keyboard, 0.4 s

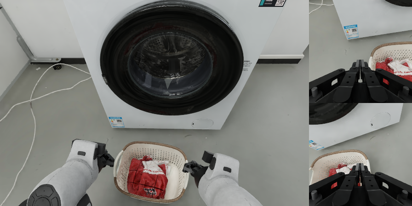R 127 644 234, -13 76 63, 93 31 -18, 2. L -198 655 285, 7 76 65, 98 5 -17, 2. Camera 934, -1 79 62, 100 2 0

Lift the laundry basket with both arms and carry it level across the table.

R> a5 f63 w2 q1 l6 z53 L> d17 f56 q1 l3 z53
